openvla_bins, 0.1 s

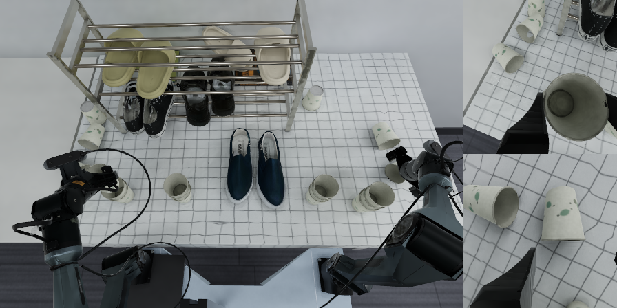R 547 60 811, 32 14 94, 44 86 -28, 99. L -368 61 698, -18 -18 97, 94 -32 12, 72. Camera 869, -2 -41 -91

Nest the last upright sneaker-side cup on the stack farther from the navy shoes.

128 128 128 128 128 128 254 128 128 128 128 128 128 179
